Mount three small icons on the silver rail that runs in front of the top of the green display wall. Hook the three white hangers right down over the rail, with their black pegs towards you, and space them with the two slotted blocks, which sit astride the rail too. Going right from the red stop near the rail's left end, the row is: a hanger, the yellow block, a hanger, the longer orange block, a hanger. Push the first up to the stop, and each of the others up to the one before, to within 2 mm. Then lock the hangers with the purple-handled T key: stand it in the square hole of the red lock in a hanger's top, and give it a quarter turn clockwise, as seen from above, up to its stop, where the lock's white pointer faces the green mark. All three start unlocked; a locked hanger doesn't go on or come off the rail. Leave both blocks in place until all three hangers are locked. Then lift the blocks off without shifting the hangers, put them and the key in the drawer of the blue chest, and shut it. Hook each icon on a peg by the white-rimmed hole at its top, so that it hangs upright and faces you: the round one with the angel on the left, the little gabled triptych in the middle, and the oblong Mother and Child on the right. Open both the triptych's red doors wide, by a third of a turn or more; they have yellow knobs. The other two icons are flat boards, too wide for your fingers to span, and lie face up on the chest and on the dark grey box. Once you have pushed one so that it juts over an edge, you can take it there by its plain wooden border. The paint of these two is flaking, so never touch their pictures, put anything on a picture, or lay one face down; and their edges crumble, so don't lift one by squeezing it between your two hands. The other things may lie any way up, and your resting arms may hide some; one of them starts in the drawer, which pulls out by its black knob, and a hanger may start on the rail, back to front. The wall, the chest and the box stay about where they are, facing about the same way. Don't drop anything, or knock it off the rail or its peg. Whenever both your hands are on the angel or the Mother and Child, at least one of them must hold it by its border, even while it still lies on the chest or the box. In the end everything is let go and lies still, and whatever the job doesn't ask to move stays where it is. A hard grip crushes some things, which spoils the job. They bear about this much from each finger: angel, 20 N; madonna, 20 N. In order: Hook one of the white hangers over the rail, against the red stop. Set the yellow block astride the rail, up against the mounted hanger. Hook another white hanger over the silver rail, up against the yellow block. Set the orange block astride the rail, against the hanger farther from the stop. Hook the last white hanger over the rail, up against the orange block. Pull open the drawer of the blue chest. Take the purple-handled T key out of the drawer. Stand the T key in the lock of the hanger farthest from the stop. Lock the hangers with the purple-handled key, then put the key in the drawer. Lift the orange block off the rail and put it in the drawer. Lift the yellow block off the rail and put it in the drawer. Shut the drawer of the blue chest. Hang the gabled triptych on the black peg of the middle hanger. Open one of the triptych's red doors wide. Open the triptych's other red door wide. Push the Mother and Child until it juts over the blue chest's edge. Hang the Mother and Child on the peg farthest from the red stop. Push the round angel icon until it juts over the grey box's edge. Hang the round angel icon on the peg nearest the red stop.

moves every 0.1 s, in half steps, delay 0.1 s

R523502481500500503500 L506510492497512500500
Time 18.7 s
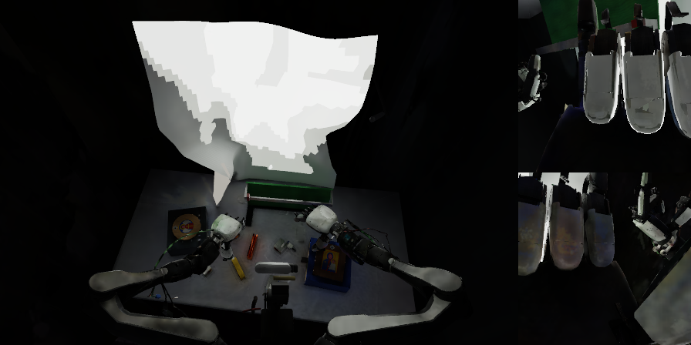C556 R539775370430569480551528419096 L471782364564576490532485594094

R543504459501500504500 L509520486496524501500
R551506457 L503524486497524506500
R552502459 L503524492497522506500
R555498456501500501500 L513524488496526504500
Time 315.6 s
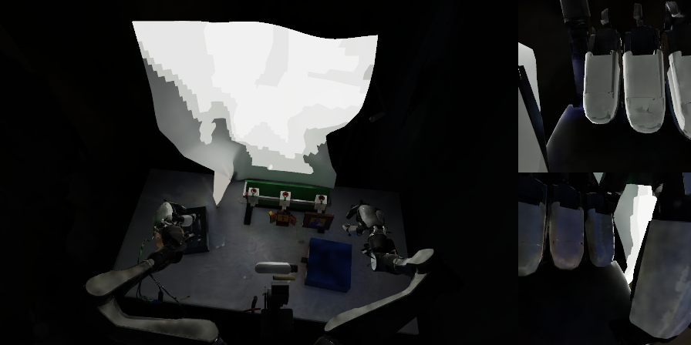C556 R580780383419544538465515408022 L426773388561523576421512560033

L508488448511494473500
L510492441508496473500
L510496438504496472500
L510504435499498470500
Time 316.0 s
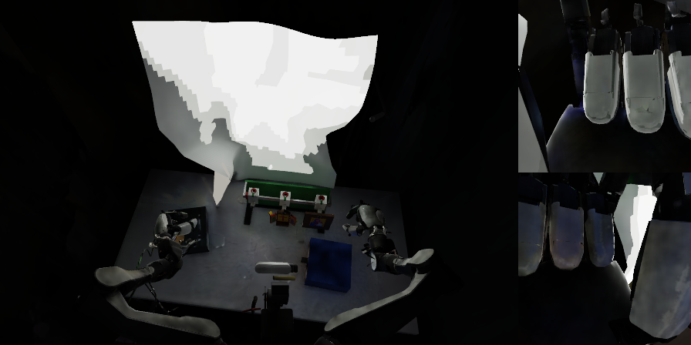C556 R580780383419544538465515408022 L429769379559498581422526557033

L507508438496496470500
L504516438492496472500
L500518442489494471500
L496522446487494471500
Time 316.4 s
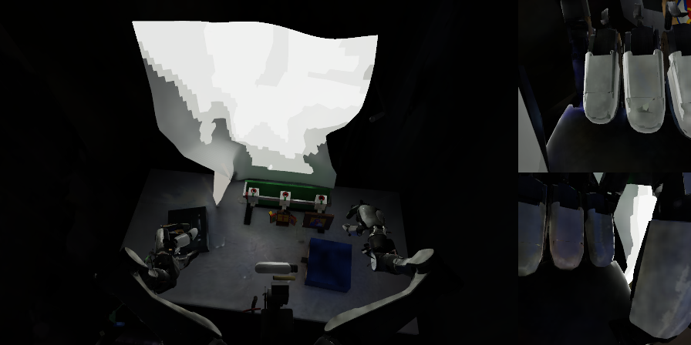C556 R580780383419544538465515408022 L431768370553484583428544554033

L488522453487490471500
L484526457485490473500
L481528463485488473500
L477530464485486473500
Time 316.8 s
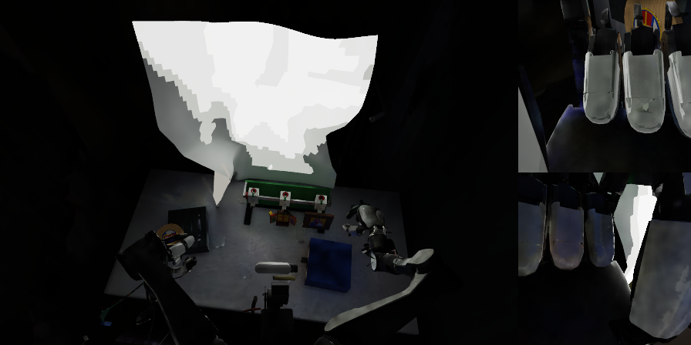C556 R580780383419544538465515408022 L429771361539477589439566544033

L470532468485484473500
L465534472485482473500
L460534478485482473500
L457536478485480473500
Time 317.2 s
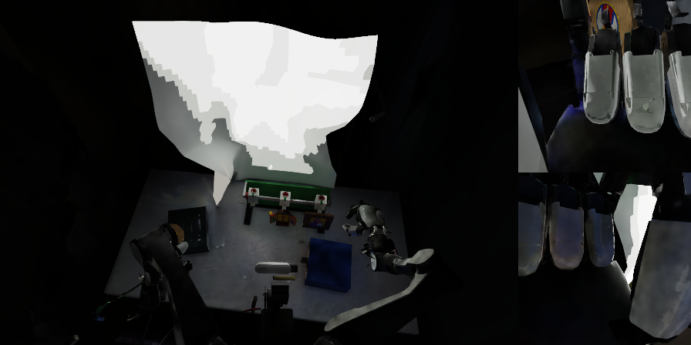C556 R580780383419544538465515408022 L424775356522478595451582530033

L451540480485480476500
L450542482486478474500
L447546485488478473500
L444548484489478474500
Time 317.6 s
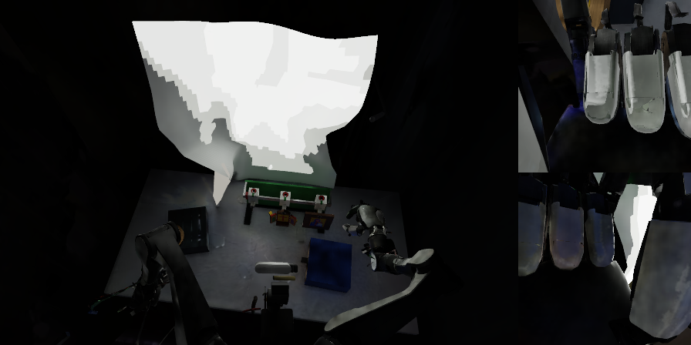C556 R580780383419544538465515408022 L414781354501483598465592517033

L440554486489478474500
L441558487489476474500
L463540491492486486500
L470536492495490489500
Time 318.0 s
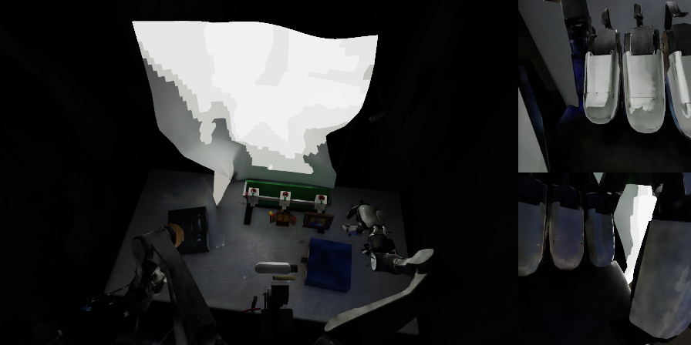C556 R580780383419544538465515408022 L404790352482490598481598506033

L468536495496486484500
L466538496496486484500
L478532494497492489500
L485526495497494491500
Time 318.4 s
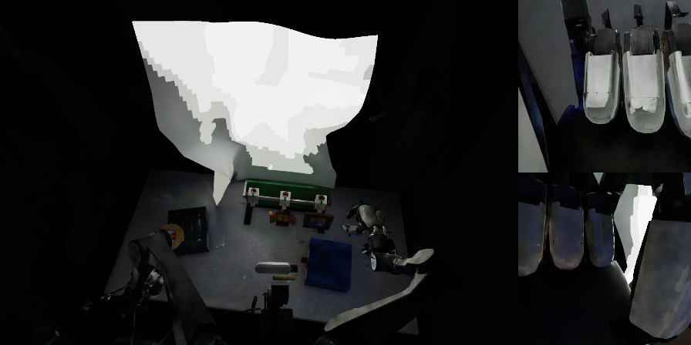C556 R580780383419544538465515408022 L398795352473495596490599503033

L486524497497494491500
L487522498499494493500
L489520500500496494500
L492518500499496493500
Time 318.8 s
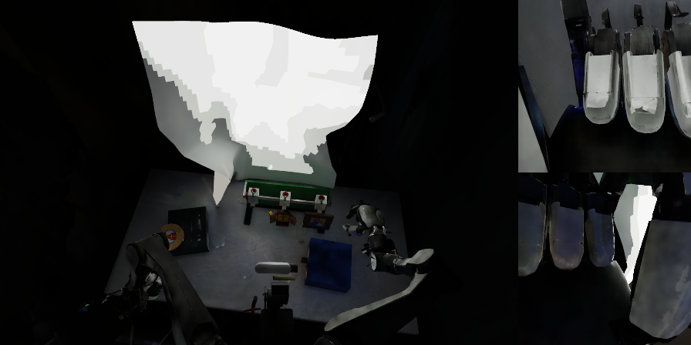C556 R580780383419544538465515408022 L395799351469497595495600501033

L492516500499496493500
L492516500499496496500
L493514498499496496500
L496510498
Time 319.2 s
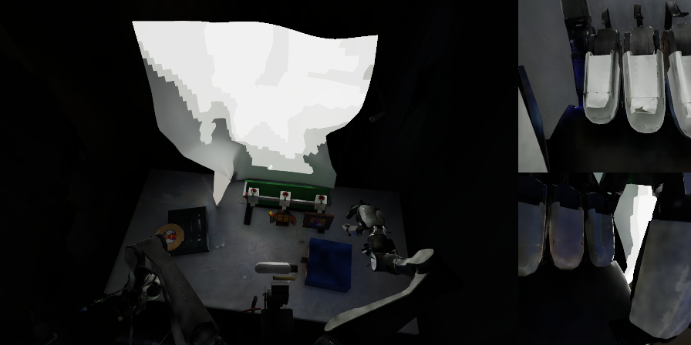C556 R580780383419544538465515408022 L393801352466499594498600500033

L499506499
hold
hold
hold
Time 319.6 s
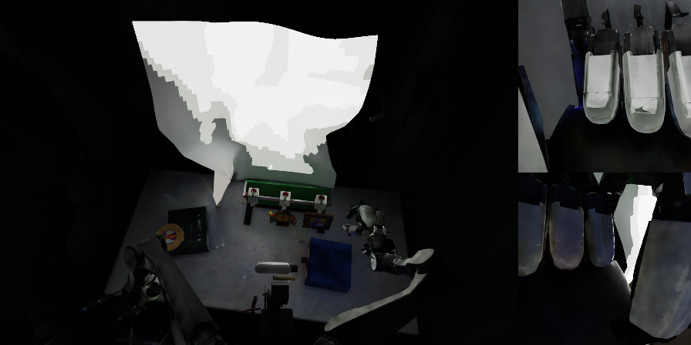C556 R580780383419544538465515408022 L393802351465500594499600500033

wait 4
L505500514500502500500
L511498529500504500500
L513496537503506500500
L512492541503506500500
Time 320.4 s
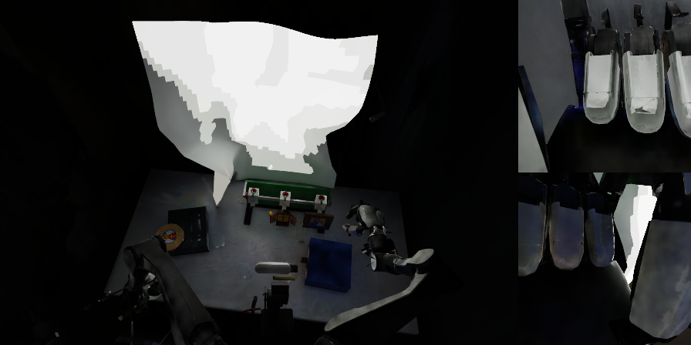C556 R580780383419544538465515408022 L394804353466501594500600499033

L509492538501506501500
L508492534
L505494528501504501500
L504494518
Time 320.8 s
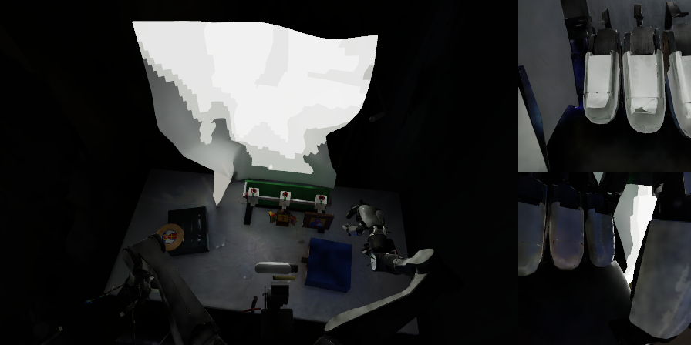C556 R580780383419544538465515408022 L396803360469501595500600499033

L502494514
L502496514
L504496518501502501500
L504494518
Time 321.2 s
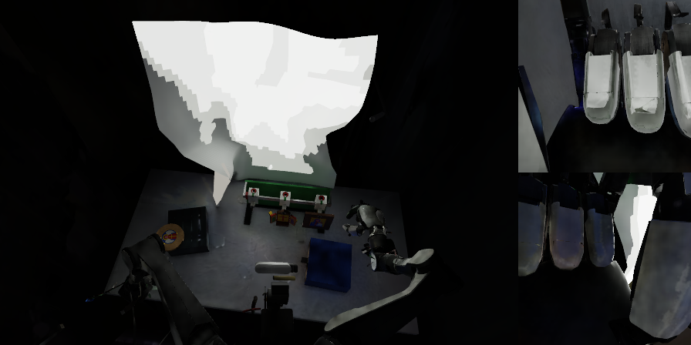C556 R580780383419544538465515408022 L397803362470501595500600499033

L504494518503504500500
L503496511501502501468
L498496507501500501468
L499498501500500500481
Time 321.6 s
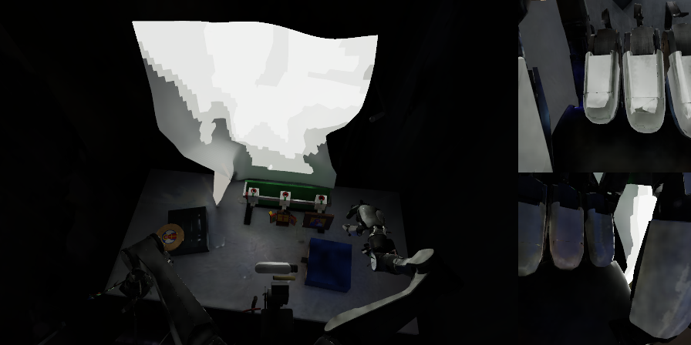C556 R580780383419544538465515408022 L398803365471500596500600500014

L499498501500502500495
L500498500500500500495
L500498503501500501495
L500498500
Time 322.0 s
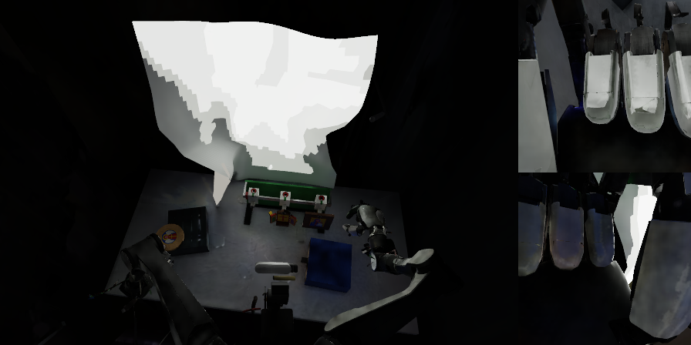C556 R580780383419544538465515408022 L398803365471500596500600500009

hold
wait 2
L494476500503504503495
L487452498504506504495
L492440497512516513495
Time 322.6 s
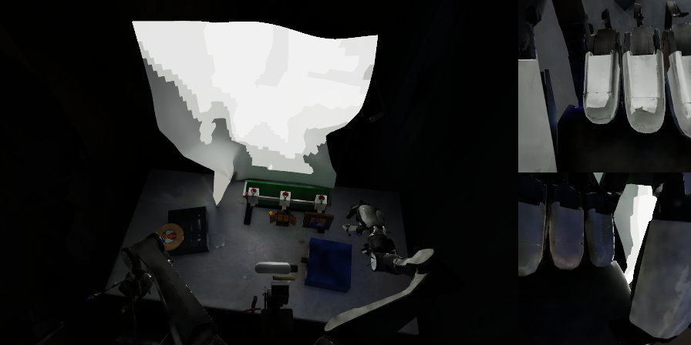C556 R580780383419544538465515408022 L397800364473498596499600502009

L502438496521524522495
L511446495522524523495
L519452493521522522495
L528454498522524520495
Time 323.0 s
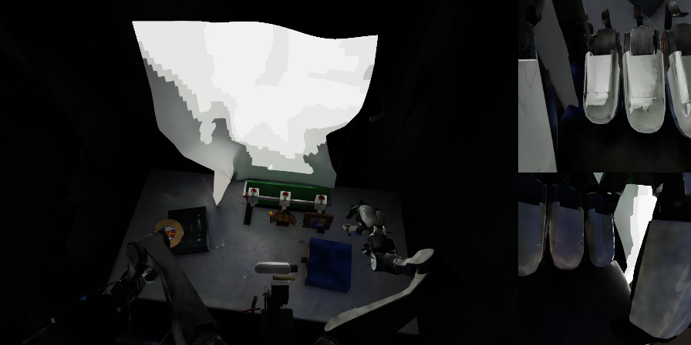C556 R580780383419544538465515408022 L398790364488485598488598514009

L535456502522524520495
L544462505522524520495
L548464507524524519495
L556468510524524519495
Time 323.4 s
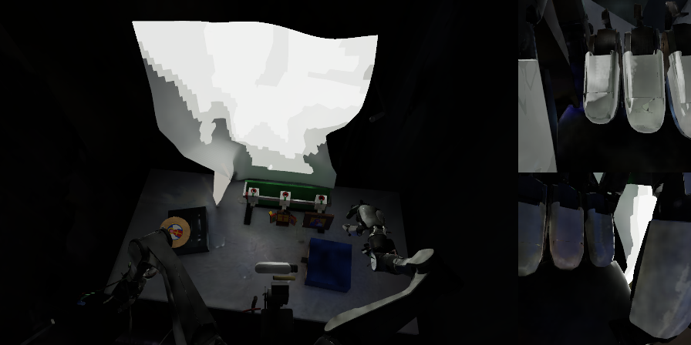C556 R580780383419544538465515408022 L406782364512469594476591533009

L562470513524522519495
L568472516525522518495
L572474517524524516495
L573478519524524516495
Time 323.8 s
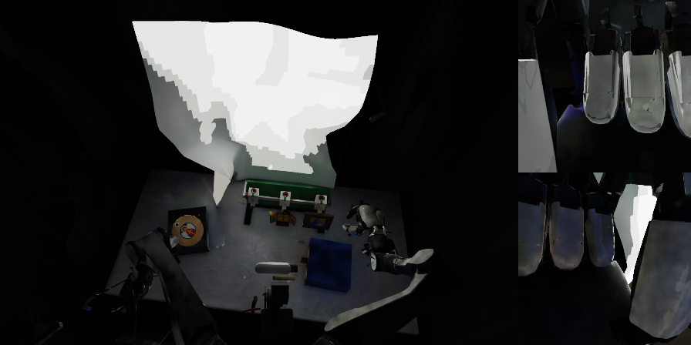C556 R580780383419544538465515408022 L418777366535458584470580552009

L573480522524524516495
L546484517515514507495
L546488517514512509495
L562494518518518516495
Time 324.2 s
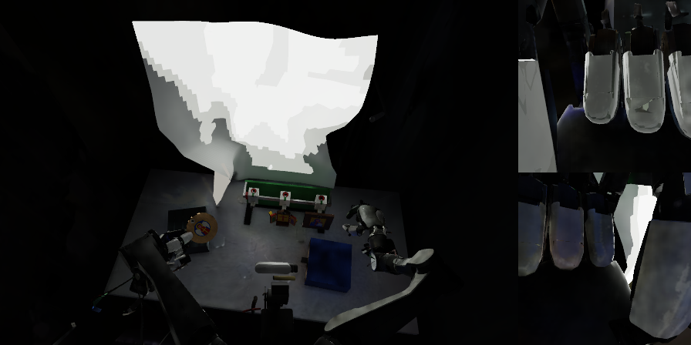C556 R580780383419544538465515408022 L429775368550453573471570565009

L551490515515514507495
L550492518515514507495
L560500520517520515495
L548496518513514507495
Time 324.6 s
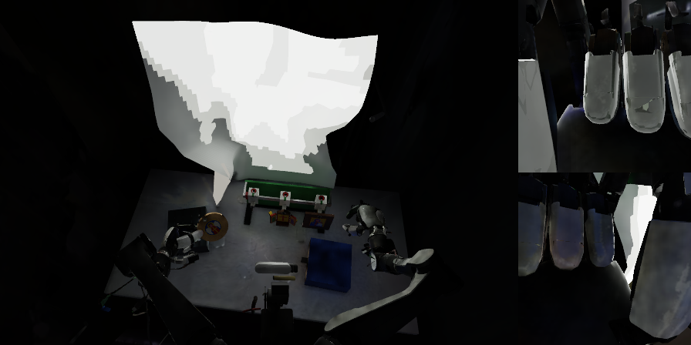C556 R580780383419544538465515408022 L441774371566453559472557577009

L549498522514514509495
L560504526518520516495
L548500518514516506495
L548502521514516506495
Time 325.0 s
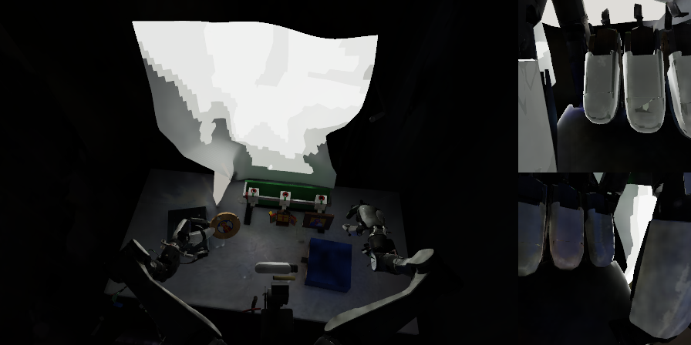C556 R580780383419544538465515408022 L450775374576455547476547585009

L559512527518520516495
L568510534522526518495
L567512536522526518495
L561516538522526518495
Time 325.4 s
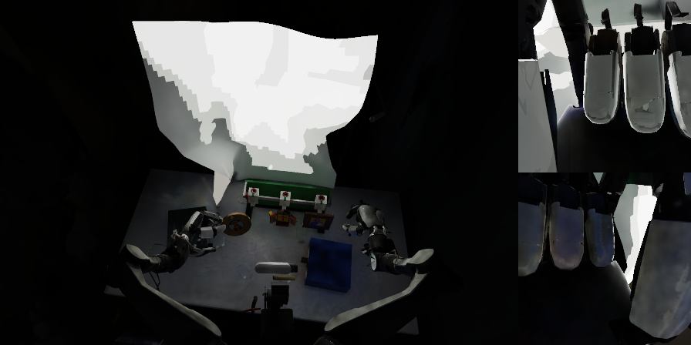C556 R580780383419544538465515408022 L460776379587460529484534593009

L556518538521524516495
L536512526514514509495
L528512523511514509495
L526518522511516512495
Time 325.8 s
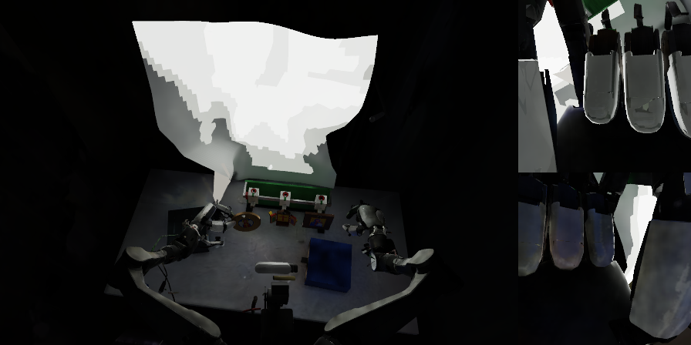C556 R580780383419544538465515408022 L469779385594468511496520598009

L522516526514514512495
L518512519508510506495
L514510514506508506495
L511510514507508507495
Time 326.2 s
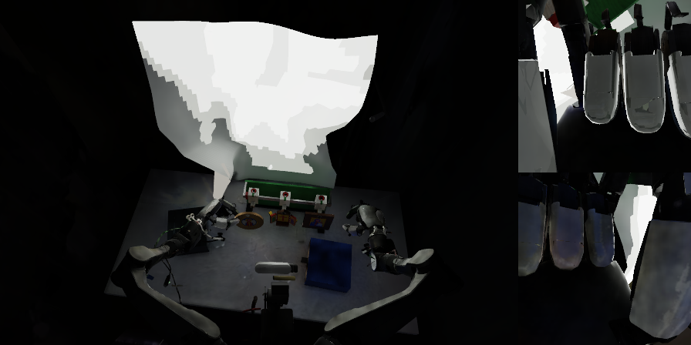C556 R580780383419544538465515408022 L473782388597476499505512599009

L510510516508508506495
L510510516507508504495
L510510513506508506495
L511510512506508506495
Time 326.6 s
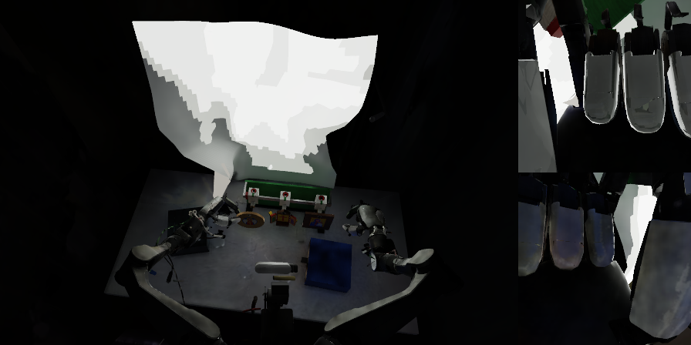C556 R580780383419544538465515408022 L474784391598481492510508599009

L508506512506506503495
L507504507
L506502503
L504500502
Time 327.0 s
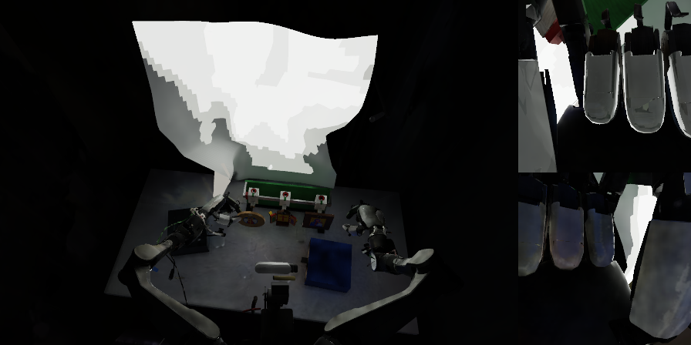C556 R580780383419544538465515408022 L474785392598484488513505599009

hold
hold
hold
hold
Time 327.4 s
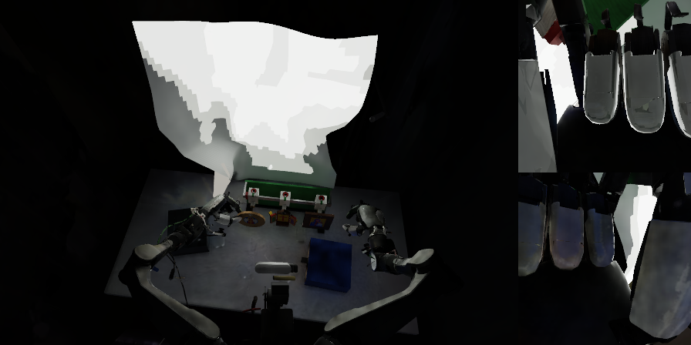C556 R580780383419544538465515408022 L475785392598483488513505599009

hold
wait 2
L501502504499500501495
L504502510496502501495
L504502516
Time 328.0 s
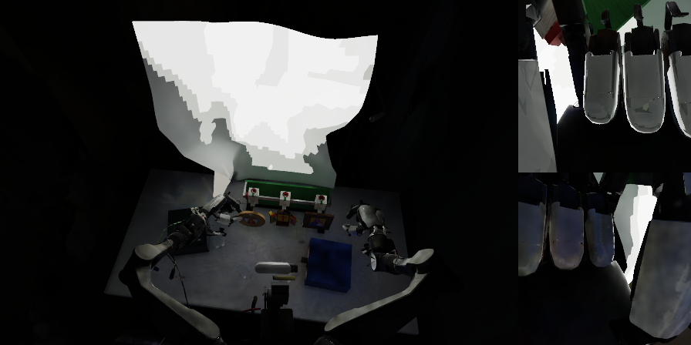C556 R580780383419544538465515408022 L475785393598483488513506599009

L502502520
L501502513
L503502511
L503502511
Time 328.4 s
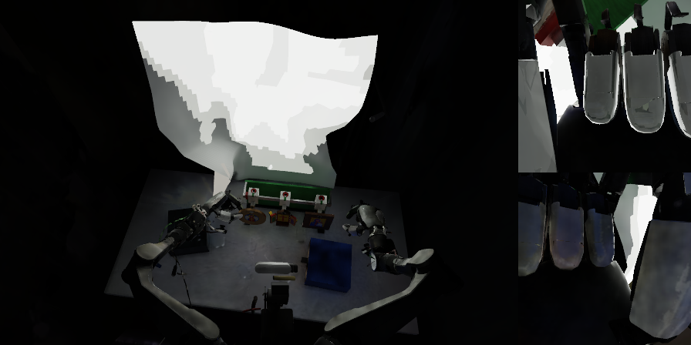C556 R580780383419544538465515408022 L476785396598483487514507599009

L501502513
L501502513
L502502514
L502502514
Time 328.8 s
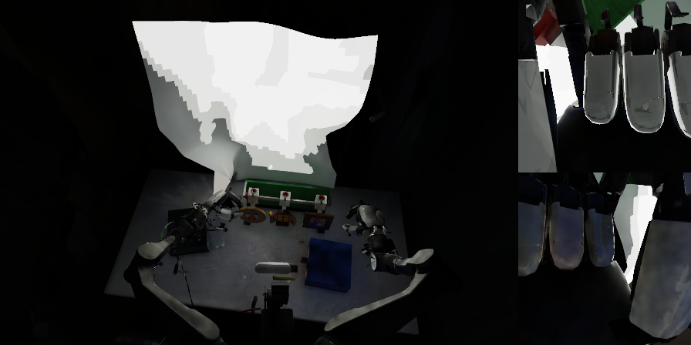C556 R580780383419544538465515408022 L476785398598483487514507599009

L501502507
hold
hold
hold
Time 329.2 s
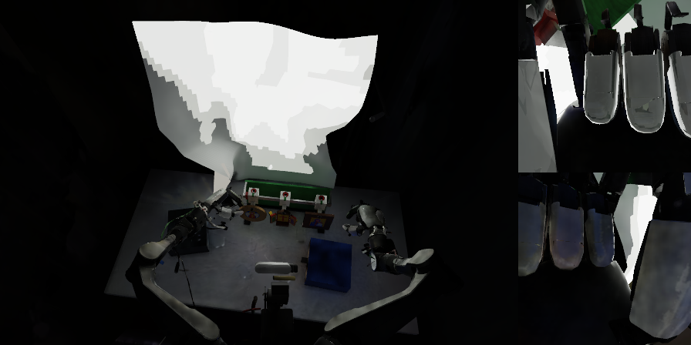C556 R580780383419544538465515408022 L476785399598483487514507599009

L500502500500500500523
L500502500500500500523
L500502500500500500516
L500502500500500500511
L500502500500500500507
